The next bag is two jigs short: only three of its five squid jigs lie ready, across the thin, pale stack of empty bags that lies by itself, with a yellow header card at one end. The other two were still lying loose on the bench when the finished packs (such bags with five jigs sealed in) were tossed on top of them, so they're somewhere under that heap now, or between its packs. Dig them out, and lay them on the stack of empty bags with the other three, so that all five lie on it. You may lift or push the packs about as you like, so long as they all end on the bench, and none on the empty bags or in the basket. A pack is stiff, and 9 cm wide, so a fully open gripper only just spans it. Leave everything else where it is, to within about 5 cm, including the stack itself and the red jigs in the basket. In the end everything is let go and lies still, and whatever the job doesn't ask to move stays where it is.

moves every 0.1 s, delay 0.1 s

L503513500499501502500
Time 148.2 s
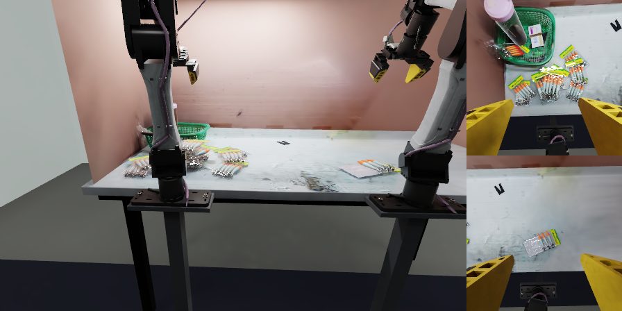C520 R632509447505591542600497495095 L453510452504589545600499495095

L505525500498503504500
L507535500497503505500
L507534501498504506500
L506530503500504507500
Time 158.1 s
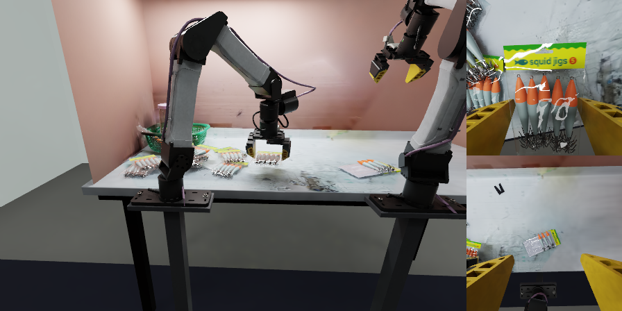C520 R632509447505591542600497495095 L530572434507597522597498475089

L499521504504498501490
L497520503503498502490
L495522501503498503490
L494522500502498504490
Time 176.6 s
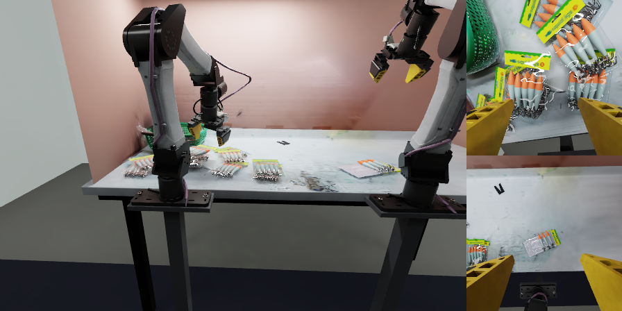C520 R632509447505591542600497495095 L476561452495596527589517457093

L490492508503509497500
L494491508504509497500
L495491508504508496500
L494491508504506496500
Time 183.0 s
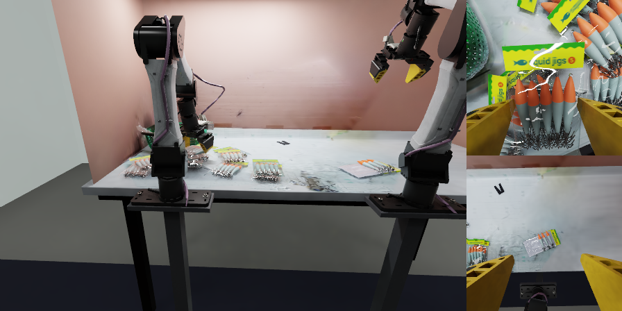C520 R632509447505591542600497495095 L466571458515597519585497448089

L539482509503479501490
L539488510502475501490
L536491514503472502490
L536494516503471502490
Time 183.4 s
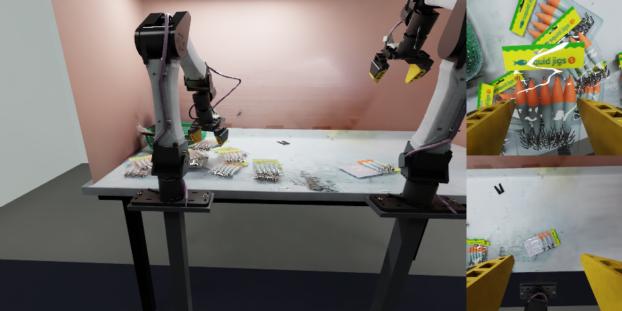C520 R632509447505591542600497495095 L480566459513597521591496459089

L536496516502471502490
L535496515503471502490
L521495513504476502490
L517500511504478502490
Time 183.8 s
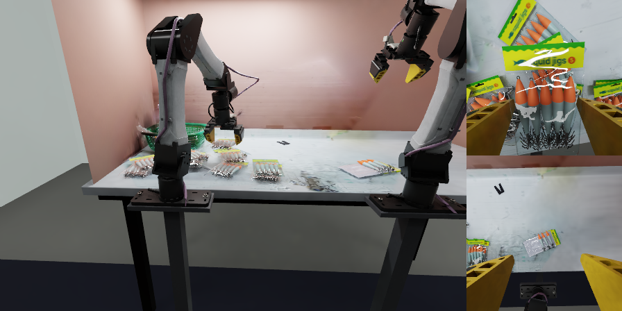C520 R632509447505591542600497495095 L493566461508597521598496479089

L514504511504479503490
L516507512504480503490
L512509510504485503490
L505508510505488502490
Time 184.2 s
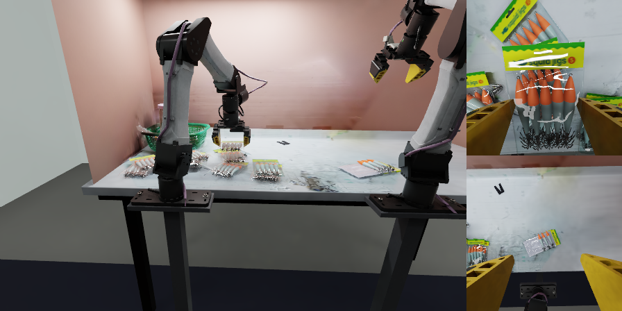C520 R632509447505591542600497495095 L499569461503598520600498494089

L500507511506491502490
L499506511507493502490
L499508509506494502490
L498510506505495502490
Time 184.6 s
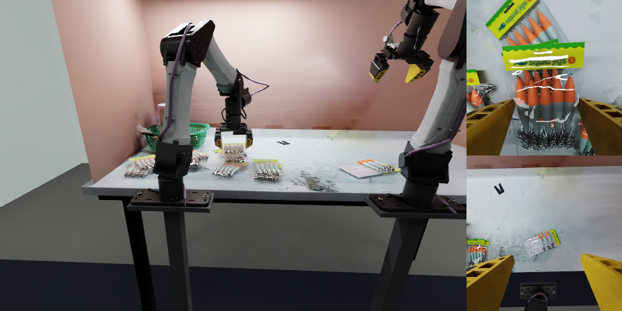C520 R632509447505591542600497495095 L500572462502598522600497501089

L498511505504496503490
L498511505504496503490
L499507505504496503490
L499504504504497503490
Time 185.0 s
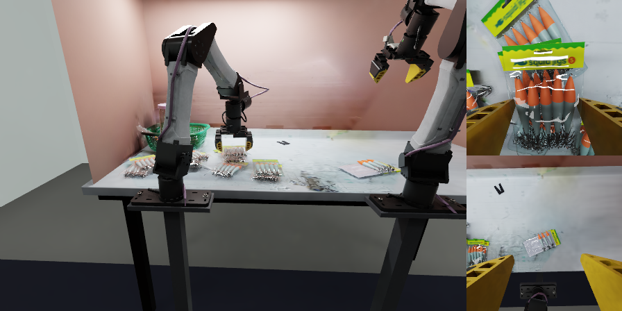C520 R632509447505591542600497495095 L500575463502598522600497504089

L498502504504498503490
L498501504504498503490
L498501504504498503490
L497501504504498503490
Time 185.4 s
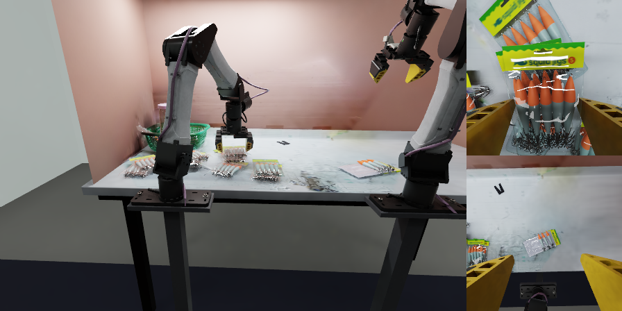C520 R632509447505591542600497495095 L501575463502597522600497504089

L498501503503498502490
L498501502502498502490
hold
hold
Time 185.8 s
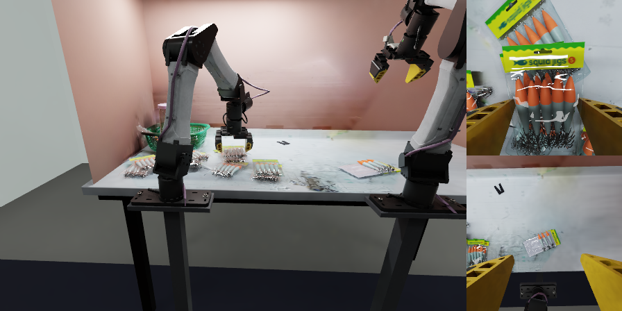C520 R632509447505591542600497495095 L500575464499597525600500506089

hold
hold
hold
L500500499500501500514
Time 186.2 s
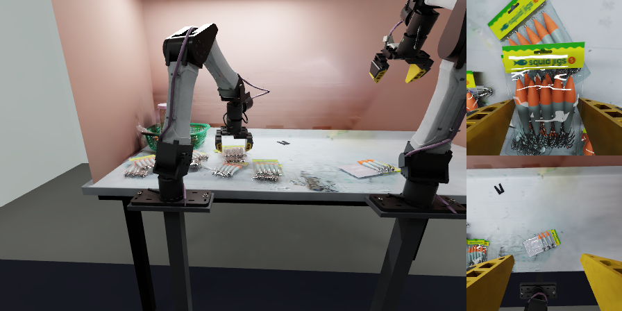C520 R632509447505591542600497495095 L500575464498597526600500506089

L500499499500501500506
L500489499500501500505
L500478499
L496467499500497500500
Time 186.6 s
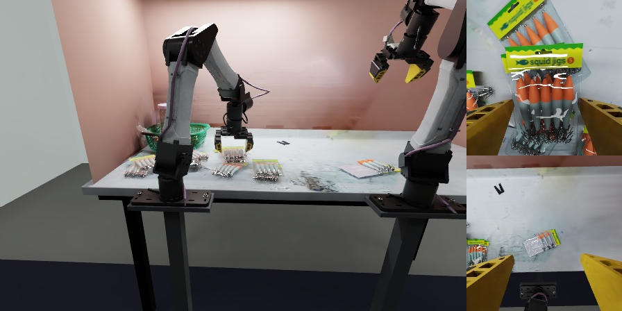C520 R632509447505591542600497495095 L500575463498597524600501506093

L493457500500494500500
L480461498501488501500
L467470494500482503500
L456482490498478505500
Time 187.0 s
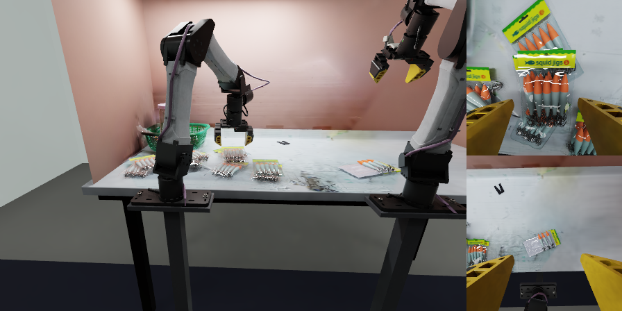C520 R632509447505591542600497495095 L498567464496597525599501514093

L452488489497475506500
L452491488497475506500
L453492486498475506500
L453491486498475506500
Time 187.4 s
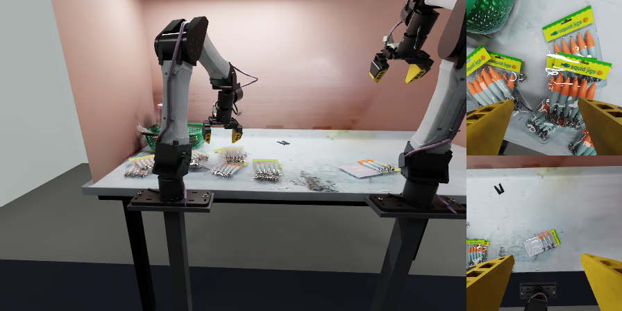C520 R632509447505591542600497495095 L486566461486597520594506534093

L454491486498475506500
L456491487498477506500
L461492487498480505500
L467492487498483505500
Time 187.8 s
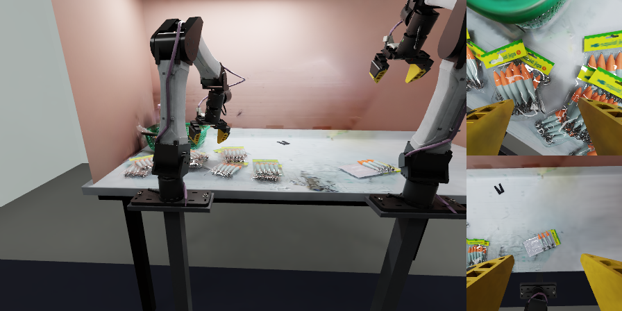C520 R632509447505591542600497495095 L473565458476596513581512557093

L477491489499488503500
L481491489499491503500
L482491490499492503500
L482491490499492503500
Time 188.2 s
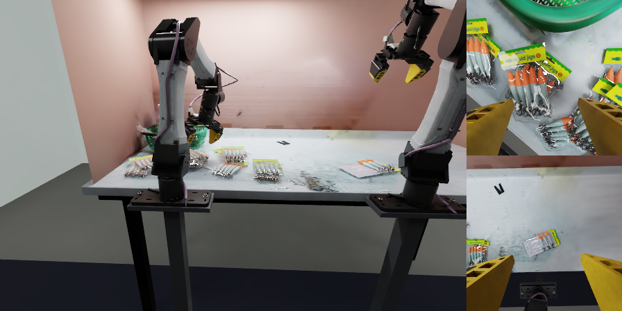C520 R632509447505591542600497495095 L468565457473596510575515564093

L483492490499493502500
L484492490499494502500
L484492490499494502500
L484491491499494502500
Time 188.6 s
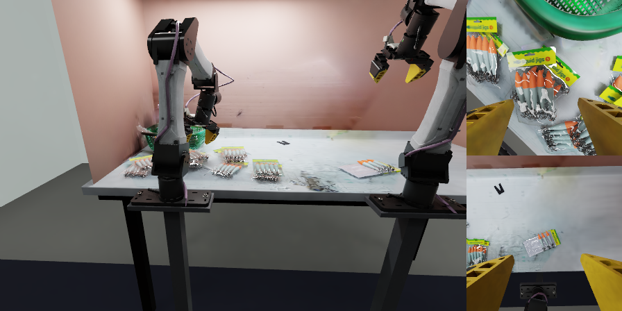C520 R632509447505591542600497495095 L464565456471595507571516569093

L486491491499495502500
L490491492499497502500
L493491492
L494492492
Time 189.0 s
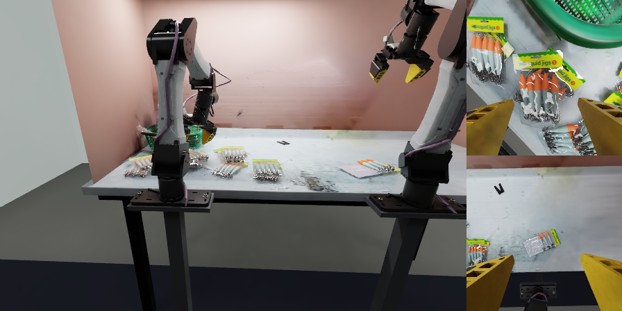C520 R632509447505591542600497495095 L463565456470595506569517571093

L494492493
L494492493
L495493494
L496495495
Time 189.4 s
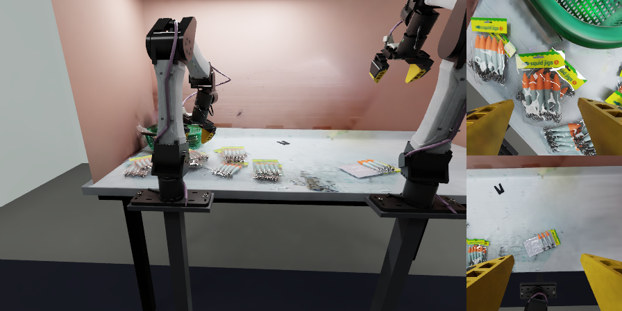C520 R632509447505591542600497495095 L462564455470595506568517571093

L498498497
hold
hold
hold
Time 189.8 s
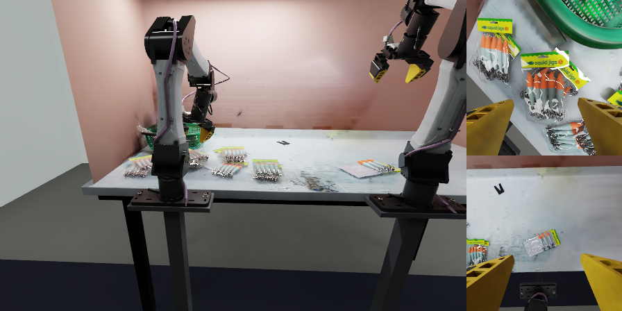C520 R632509447505591542600497495095 L461563453469595505568518571093

hold
L499512500
L499521499
L498527499
L500519504
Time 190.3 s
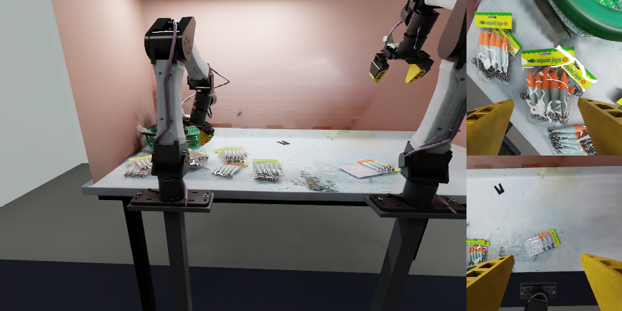C520 R632509447505591542600497495095 L460567451468595503567520571093

L501516509503501499500
L502515510503501499500
L500516506
L499516503
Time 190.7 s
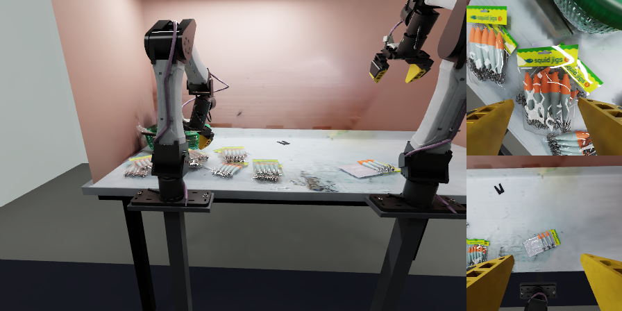C520 R632509447505591542600497495095 L460570451469595505567518572093

L498513502501501498500
L498511502502501497500
L499510502504502496500
L501508502506503494500
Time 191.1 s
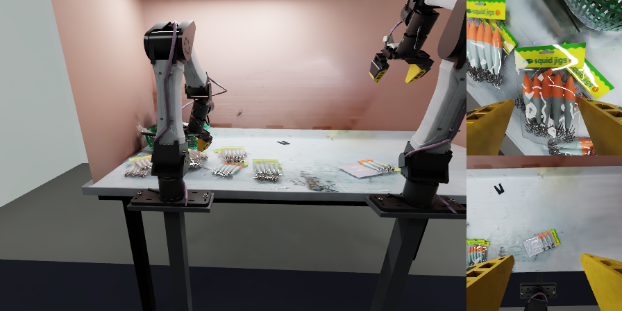C520 R632509447505591542600497495095 L458573450469595505566517574093

L503505503507503493500
L504504505508503491500
L505505507509503490500
L506506507509503490500
